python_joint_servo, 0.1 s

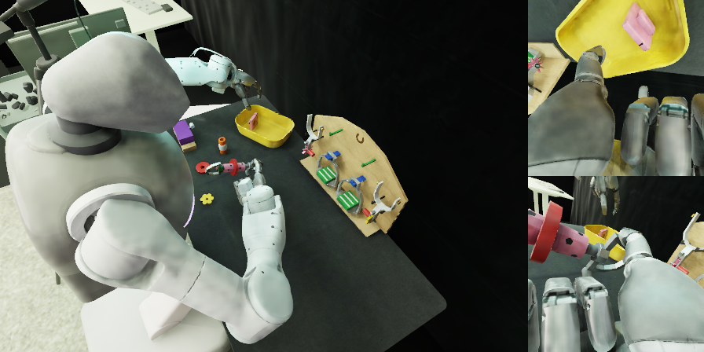R joints 58 -41 6 97 39 -19 -22, 393 63 132, 27 93 25, 34 -33 88, 65, tips -58 -59 202, -56 -138 201, -27 -79 96, -7 -82 91, 12 -87 82. L joints 67 -59 23 76 -87 17 -27, 574 371 134, 10 -17 -98, 82 57 -1, 73, tips -60 54 197, -61 141 197, -26 79 97, -7 82 92, 11 86 82. Camera 86 -554 926, 32 54 -78, 86 -51 0
right.servo_j([1.014, -0.716, 0.110, 1.699, 0.674, -0.336, -0.390])
right.gripper.move(0.065)
right.move_thumb(-0.058, -0.059, 0.202)
right.move_index(-0.056, -0.138, 0.201)
right.move_middle(-0.027, -0.079, 0.096)
right.move_ring(-0.007, -0.082, 0.091)
right.move_little(0.012, -0.087, 0.082)
left.servo_j([1.161, -1.022, 0.408, 1.321, -1.515, 0.298, -0.472])
left.gripper.move(0.073)
left.move_thumb(-0.060, 0.054, 0.197)
left.move_index(-0.061, 0.141, 0.197)
left.move_middle(-0.026, 0.079, 0.097)
left.move_ring(-0.007, 0.082, 0.092)
left.move_little(0.011, 0.086, 0.082)

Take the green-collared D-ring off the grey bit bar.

right.servo_j([0.963, -0.700, 0.177, 1.659, 0.875, -0.434, -0.414])
right.gripper.move(0.021)
left.gripper.move(0.075)
left.move_index(-0.060, 0.141, 0.197)
